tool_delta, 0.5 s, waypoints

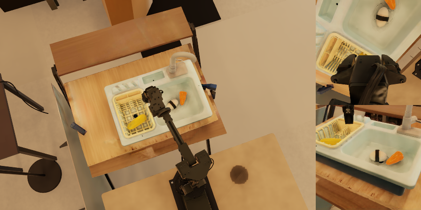R -17 1135 290, -2 100 -1, 79 0 -61, 55. Camera 1296, 0 97 25, 100 0 0

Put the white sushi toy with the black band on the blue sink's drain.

R499501498501501501501
